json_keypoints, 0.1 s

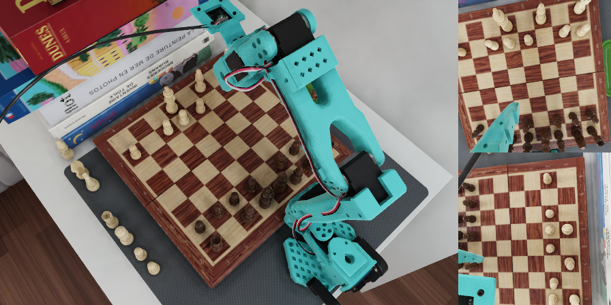R 197 -23 172, 47 -3 -88, -11 -99 -3, 51. Camera -26 180 559, 34 -29 -89, -64 -77 1
{"arm": {"points": [139.9, -19.8, 277.7, 200.7, 12.3, 173.2, 192.9, -58.2, 171.1]}}

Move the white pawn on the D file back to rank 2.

{"arm": {"points": [116.2, -23.4, 283.2, 183.9, 8.4, 182.5, 175.8, -63.6, 180.4]}}
